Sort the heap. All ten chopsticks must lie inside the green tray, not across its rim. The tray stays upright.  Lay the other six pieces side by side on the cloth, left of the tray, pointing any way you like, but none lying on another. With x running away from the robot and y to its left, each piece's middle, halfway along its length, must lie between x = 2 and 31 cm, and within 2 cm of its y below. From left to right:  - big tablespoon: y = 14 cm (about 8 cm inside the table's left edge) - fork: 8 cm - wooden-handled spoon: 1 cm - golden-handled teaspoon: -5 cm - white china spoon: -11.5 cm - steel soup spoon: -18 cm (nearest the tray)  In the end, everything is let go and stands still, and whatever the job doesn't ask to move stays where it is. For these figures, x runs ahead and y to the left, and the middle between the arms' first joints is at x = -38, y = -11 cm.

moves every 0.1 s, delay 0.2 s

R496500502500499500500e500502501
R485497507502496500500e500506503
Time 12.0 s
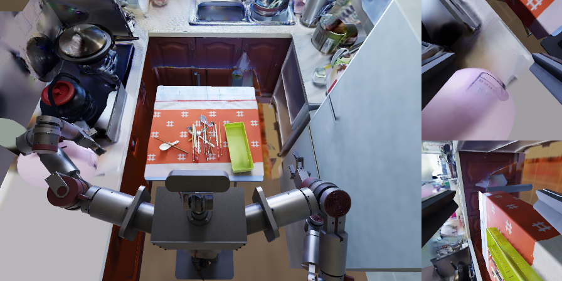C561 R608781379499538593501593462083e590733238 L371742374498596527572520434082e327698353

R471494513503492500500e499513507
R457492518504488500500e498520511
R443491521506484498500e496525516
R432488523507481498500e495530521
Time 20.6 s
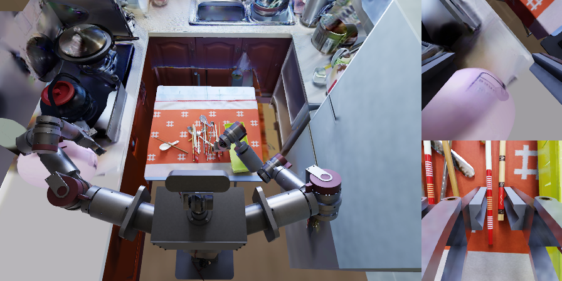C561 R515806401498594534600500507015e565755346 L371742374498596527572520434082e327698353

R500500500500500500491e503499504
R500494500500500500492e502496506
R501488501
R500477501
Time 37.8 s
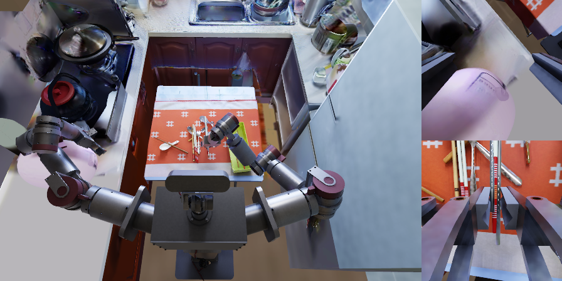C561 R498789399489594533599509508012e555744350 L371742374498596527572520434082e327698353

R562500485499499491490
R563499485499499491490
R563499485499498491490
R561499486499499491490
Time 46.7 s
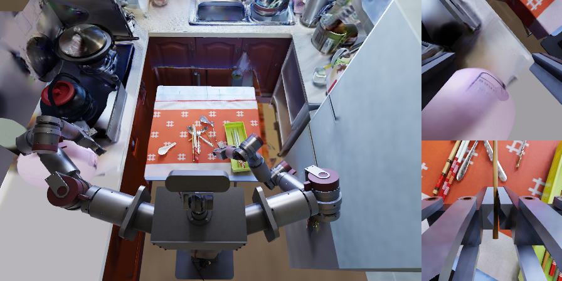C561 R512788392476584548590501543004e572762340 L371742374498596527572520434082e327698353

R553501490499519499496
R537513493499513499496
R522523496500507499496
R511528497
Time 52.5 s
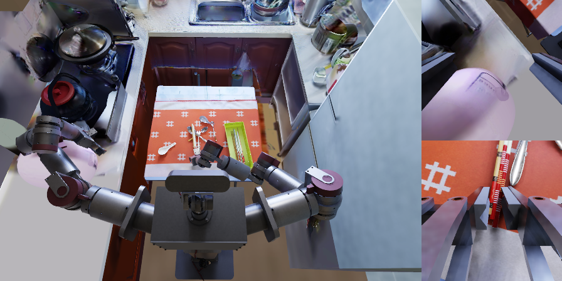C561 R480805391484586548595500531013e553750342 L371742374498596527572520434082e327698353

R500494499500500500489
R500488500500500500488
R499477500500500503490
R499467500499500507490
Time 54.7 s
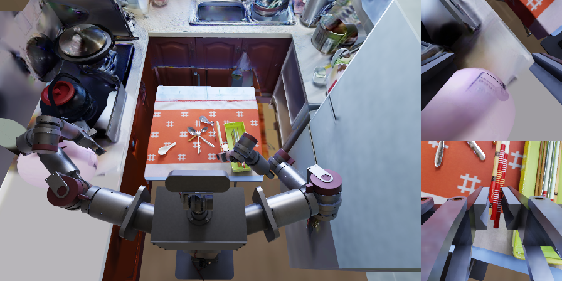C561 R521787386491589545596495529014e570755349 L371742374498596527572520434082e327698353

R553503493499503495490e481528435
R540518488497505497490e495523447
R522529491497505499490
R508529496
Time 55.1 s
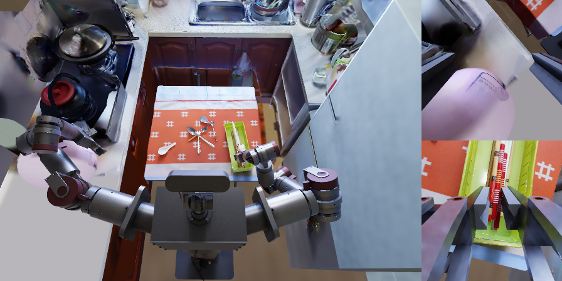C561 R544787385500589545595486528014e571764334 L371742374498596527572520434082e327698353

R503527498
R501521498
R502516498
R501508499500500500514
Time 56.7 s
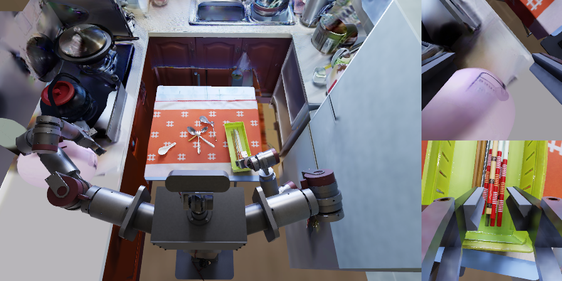C561 R547801383502590544596486526027e577771322 L371742374498596527572520434082e327698353

R499472501 L538507510501495498460
R499461501 L551509514501493497468e529482526
R498456502 L558511515501492498482e537480529
R498458503 L558510516502491498493
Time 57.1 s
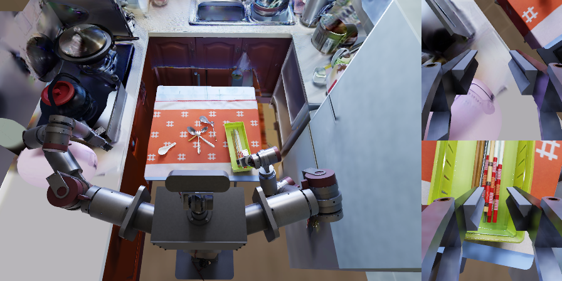C561 R548794382503590543595485526027e572768326 L382744377498596527578518441033e334696360

R496470498 L561511516502492497500
R496479499 L561511516501492497500
R498489500 L561513515501492497500
R498497500 L561515515501492497500
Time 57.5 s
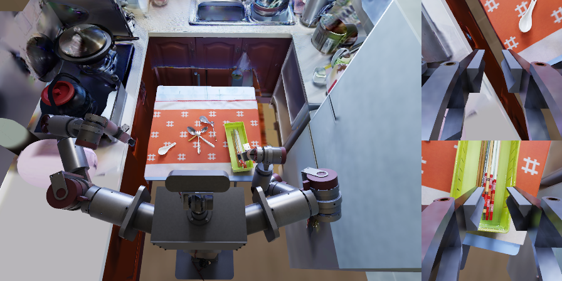C561 R548779383502590544595485526027e557759328 L407749384498596529587516454021e352690371

L559519514501492497500
L558522513501491497500e554511511
L556527513501491497500e552515507
L554531511501491497500
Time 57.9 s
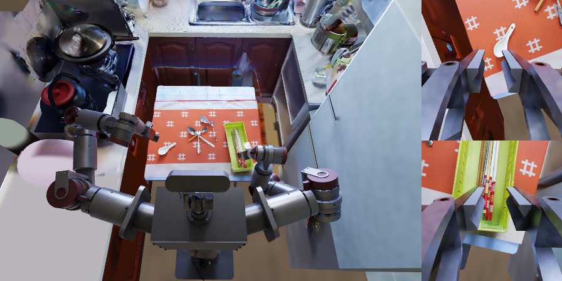C561 R548777383502590544595485526027e555757328 L432755391499595531594511467021e373690378

L553534511501491497500
L552536511501491497500
L550537511501491497500
L551536510500491497500
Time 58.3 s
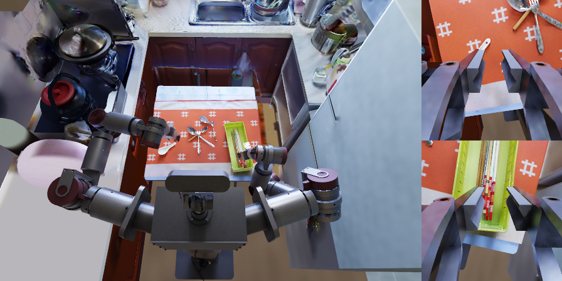C561 R548777383502590544595485526027e555757328 L454767398499594533598507482021e393696379

L551536510500491497500
L551536510501491497500
L539535507501493498500
L528533503500495499500
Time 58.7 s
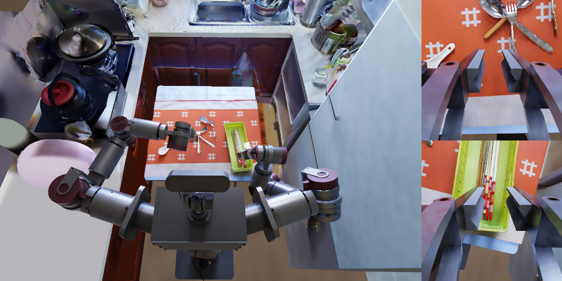C561 R548777383502590544595485526027e555757328 L475782404499594534600502497021e411702374

L515529500
L505525497
L500514499
L500504499
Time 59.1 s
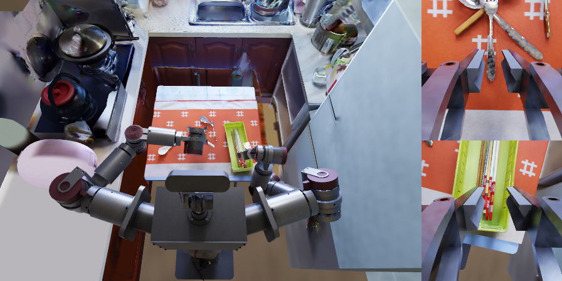C561 R548777383502590544595485526027e555757328 L485795405499594534600500504021e422708369

hold
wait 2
L499501510
L498501520501501499500
L498506518
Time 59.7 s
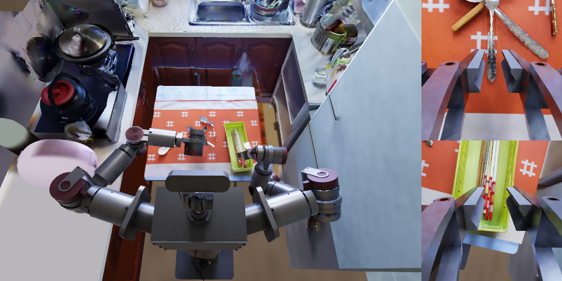C561 R548777383502590544595485526027e555757328 L485797405498594534600500504021e422710368

L497512512
L498515505
L499515501
L500509500
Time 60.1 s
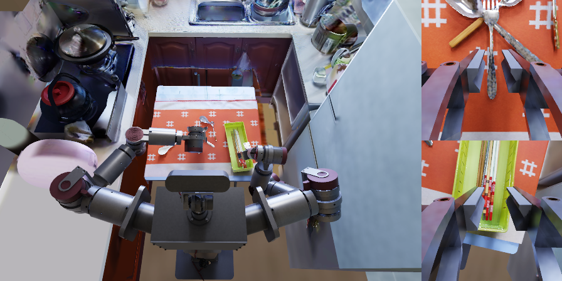C561 R548777383502590544595485526027e555757328 L485800412500594535600499503021e422712368

L500503500
hold
hold
L500502499
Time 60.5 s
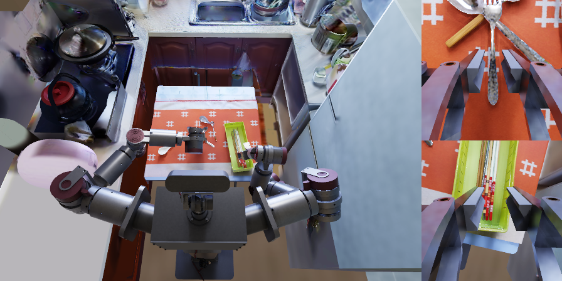C561 R548777383502590544595485526027e555757328 L484803413499594535600499503021e422713368

L500503499
L500503500
L500502500
L500502500
L500502500
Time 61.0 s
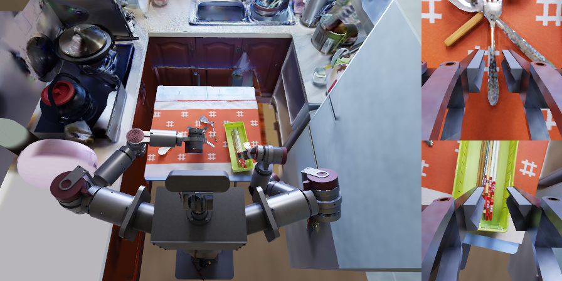C561 R548777383502590544595485526027e555757328 L484804412499594535600499503021e422714368

L500503500
L500503500
L500502500e502494500
L500502500e502494500
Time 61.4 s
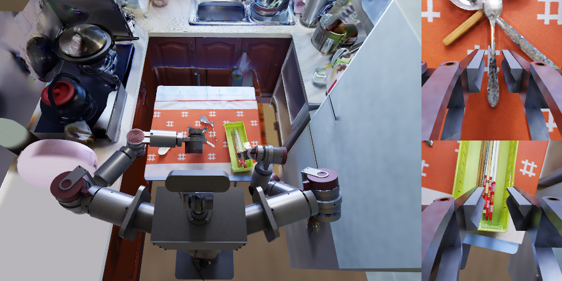C561 R548777383502590544595485526027e555757328 L484805412500594535600499503021e422714368

L500500500
hold
hold
hold
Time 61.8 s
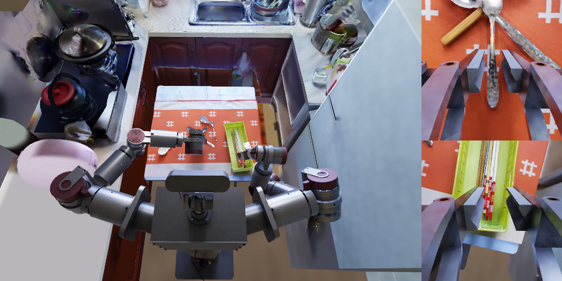C561 R548777383502590544595485526027e555757328 L484806412499594535600500503021e422713368

hold
L500501501500500500479
L500501502499499501479
L500500501499499501489
L501500500500500500489
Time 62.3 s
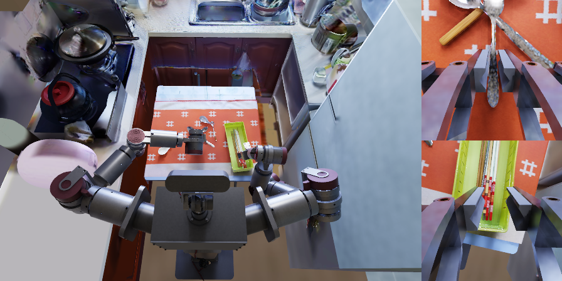C561 R548777383502590544595485526027e555757328 L485806413500594535600499503012e422713368

L500495500500500500489
L500488500
L500477501
L500468502
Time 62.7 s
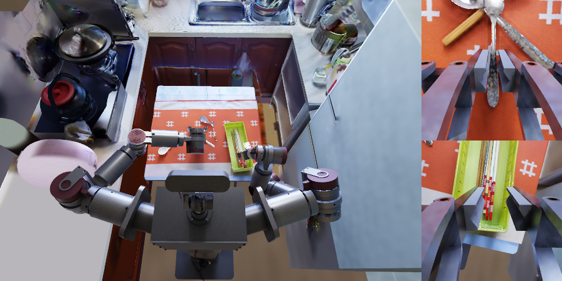C561 R548777383502590544595485526027e555757328 L484805412498594534600501504012e423712367

L501468502
L501472502
L501485501
L500494501e498492502
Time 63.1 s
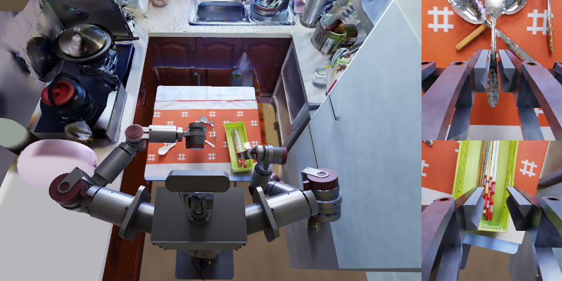C561 R548777383502590544595485526027e555757328 L484794412498594534600500504012e423706369

Le498494502
L500499502
hold
hold
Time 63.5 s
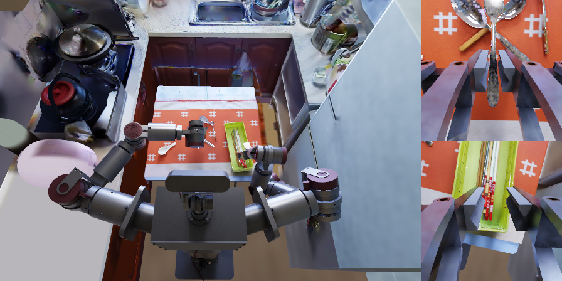C561 R548777383502590544595485526027e555757328 L484791412498594534600501504012e422703369

L492500506
L484500511500501500490
L470499521
L458499529501501499490
L451499534
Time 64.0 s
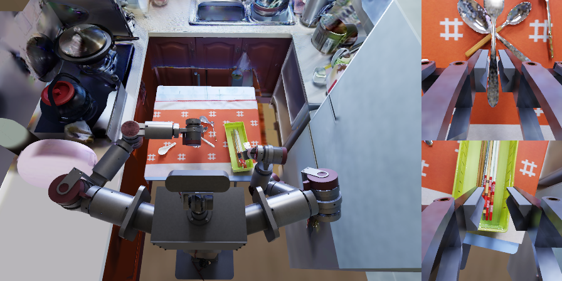C561 R548777383502590544595485526027e555757328 L480790416499594534600501503012e417703371

L448499536
L449499535500500500490
L450499534
L461508526
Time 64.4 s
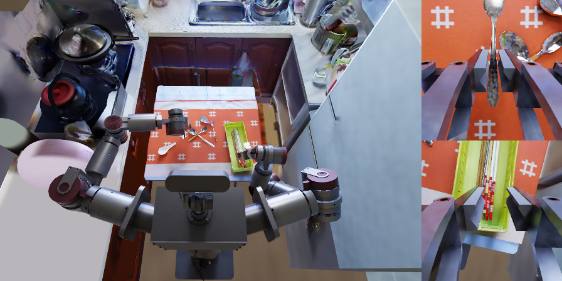C561 R548777383502590544595485526027e555757328 L461790429500594535600500500012e400703378

L472516518500500500490
L485526509
L494532503
L499528499
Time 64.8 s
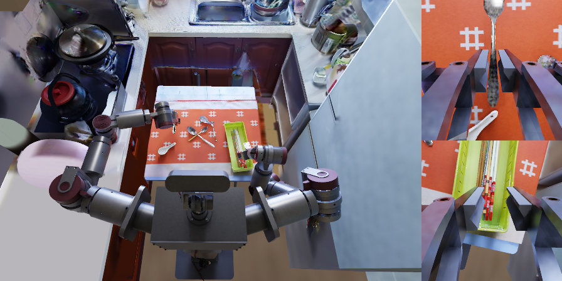C561 R548777383502590544595485526027e555757328 L447794439501594535600500499012e389706379

L500521499
L500514499
L500510499
L500505500500500500514
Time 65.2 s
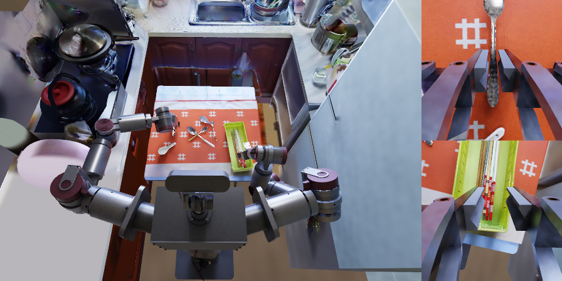C561 R548777383502590544595485526027e555757328 L446804439500594535600500499012e389711378

L500502500500500500514
L500500500500500500512
hold
hold
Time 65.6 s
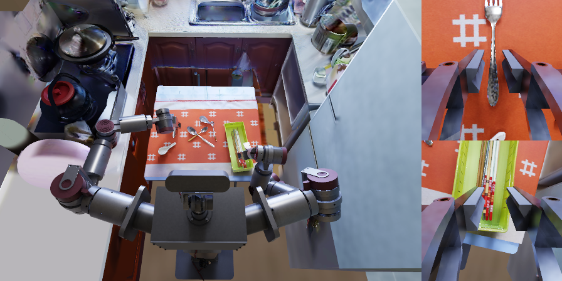C561 R548777383502590544595485526027e555757328 L446805439500594535600500499023e389712378

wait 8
L500490500
L500479500
L502465501
L502457501
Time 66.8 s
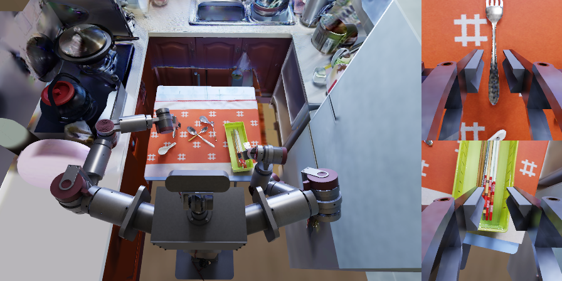C561 R548777383502590544595485526027e555757328 L446803439500594534600500499024e389711378

L506468500501506500500
L509483498501512501500
L513492496502520502500
L517497495502527503500
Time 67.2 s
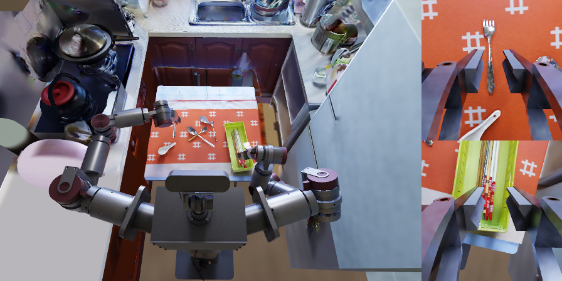C561 R548777383502590544595485526027e555757328 L447790439501594535600500495024e388704379

L519498495502530503500
L521499494502530502500
L521500493502529502500
L521500493503529503500
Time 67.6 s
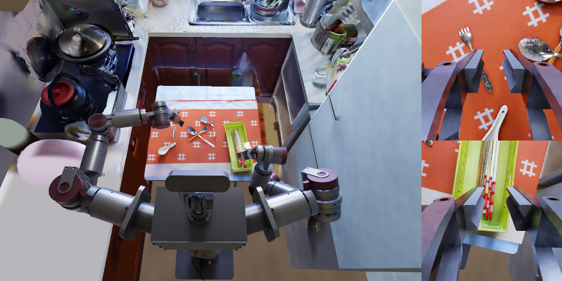C561 R548777383502590544595485526027e555757328 L455789436512593535588507453024e386703379

L521500493503530503500
L521500492502530503500
L521500493502529503500
L523500492502530503500
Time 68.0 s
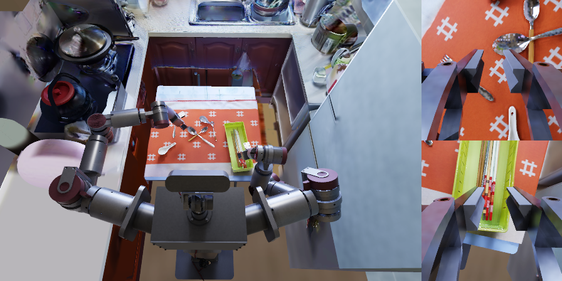C561 R548777383502590544595485526027e555757328 L463789433521592532561513422024e385703379

L523500492501530503500
L523500491501529502500
L524500491501529502500
L523500491502530503500
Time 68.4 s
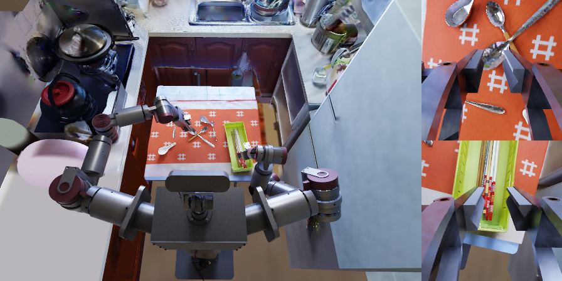C561 R548777383502590544595485526027e555757328 L472789429530593521512518402024e391704379

L522501490501528503500
L520502491501527503500
L518505492501519502500
L515508493500511501500
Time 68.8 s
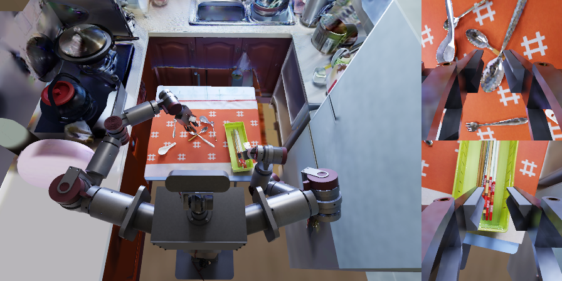C561 R548777383502590544595485526027e555757328 L479790427532594510467521408024e403704377

L508515495500506500500
L505520496
L500514499e506508496
L500505499
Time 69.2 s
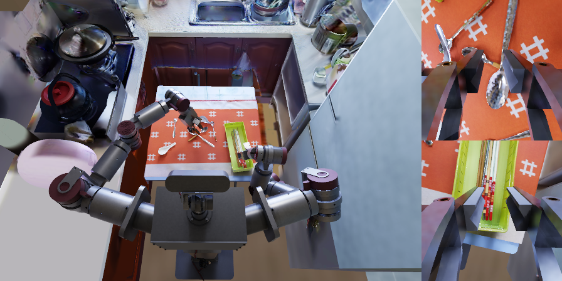C561 R548777383502590544595485526027e555757328 L484793425532594506453522414024e415706373

hold
hold
hold
hold
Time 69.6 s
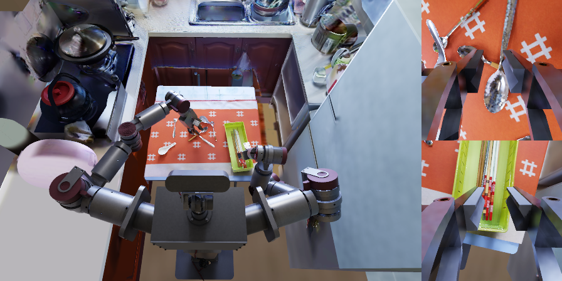C561 R548777383502590544595485526027e555757328 L484796425532594506453522414024e415708372

L507500492
L513500485
L513505485
L510510489
L505515493
L501517497
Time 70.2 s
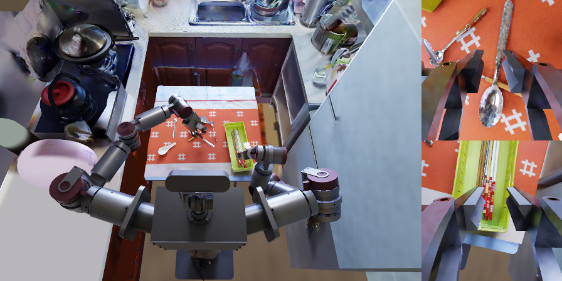C561 R548777383502590544595485526027e555757328 L489797420533594506453522414024e414709373

L500516499e509507495
L500513499e510505495
L500509499e509503495
L500507500e508502496
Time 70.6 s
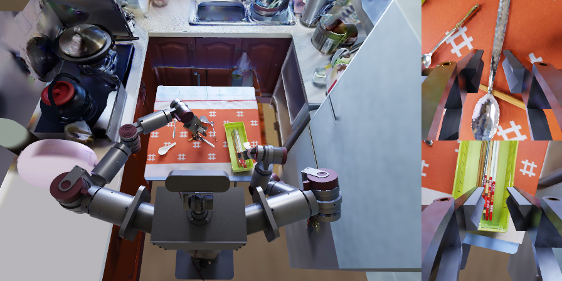C561 R548777383502590544595485526027e555757328 L489803419532594506453522414024e415712372

L500503500500500501496e508501496
Le506500497
hold
hold
